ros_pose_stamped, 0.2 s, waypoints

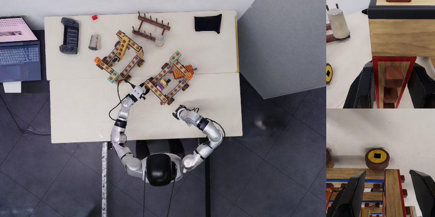R 287 -111 111, 27 23 -94, -67 75 0, 52. L 446 42 139, 62 -74 -25, -77 -64 1, 31. Camera 240 -24 1505, 5 -1 -100, -9 -100 0
right_pose: {position: {x: 0.2875, y: -0.1112, z: 0.1109}, orientation: {x: -0.351, y: 0.919, z: 0.062, w: 0.169}}
right_gripper: {position: 0.0516}
left_pose: {position: {x: 0.4456, y: 0.0418, z: 0.1387}, orientation: {x: 0.717, y: -0.331, z: 0.555, w: 0.263}}
left_gripper: {position: 0.0312}

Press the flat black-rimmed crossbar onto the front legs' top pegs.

right_pose: {position: {x: 0.2875, y: -0.1114, z: 0.1110}, orientation: {x: -0.351, y: 0.919, z: 0.062, w: 0.169}}
right_gripper: {position: 0.0519}
left_pose: {position: {x: 0.4583, y: 0.0280, z: 0.1397}, orientation: {x: 0.714, y: -0.330, z: 0.559, w: 0.263}}
left_gripper: {position: 0.0000}
